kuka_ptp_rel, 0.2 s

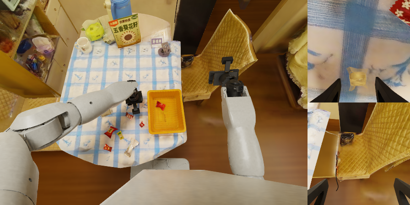R joints 5 -8 -1 98 1 -41 0, 601 -292 239, 79 -10 -61, -1 -99 15, 89. L joints 40 33 -83 -65 -57 -29 48, 513 177 16, 0 0 -100, -21 98 0, 45. Torso joints -111. Base. Head 0 69. Camera 159 58 932, 36 0 -93, 1 -100 0

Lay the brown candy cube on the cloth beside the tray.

L: PTP_REL {A1 -0.17, A2 0.00, A3 0.00, A4 -0.76, A5 0.00, A6 0.00, A7 0.00}
L: GRIP(44.1)
